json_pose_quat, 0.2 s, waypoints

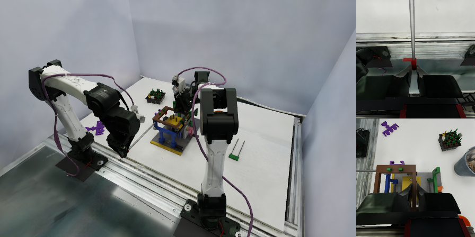R 347 15 153, 0 87 -50, 100 -1 -1, 11. L 24 72 139, 26 -1 -97, -1 -100 0, 14. Camera -290 -340 692, 68 37 -63, 47 -88 -1
{"right": {"position": [0.347, 0.015, 0.153], "rotation": [0.355, -0.617, -0.607, -0.353], "gripper": 0.011}, "left": {"position": [0.024, 0.072, 0.139], "rotation": [0.003, 0.991, -0.003, 0.132], "gripper": 0.014}}

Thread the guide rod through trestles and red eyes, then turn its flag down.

{"right": {"rotation": [0.354, -0.616, -0.608, -0.354], "gripper": 0.000}, "left": {"position": [0.029, 0.073, 0.139], "rotation": [0.002, 0.991, -0.011, 0.132], "gripper": 0.000}}
